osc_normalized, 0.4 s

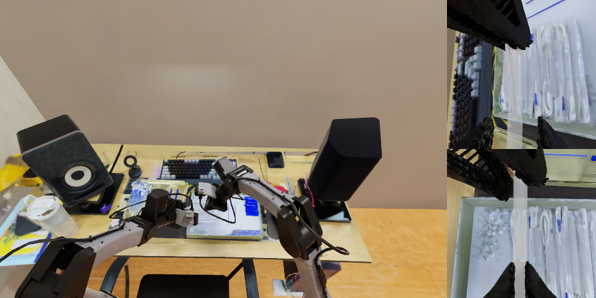R 353 46 103, -7 56 -82, 100 2 -7, 9. L 347 118 105, 59 -56 -59, -71 0 -71, 34. Camera -92 1 886, 70 -2 -71, 1 -100 3

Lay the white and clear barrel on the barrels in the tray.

[0.007, -0.005, -0.004, 0.000, 0.000, 0.000, 0.95, 0.110, 0.168, 0.035, -0.126, 0.138, 0.285, 0.27]
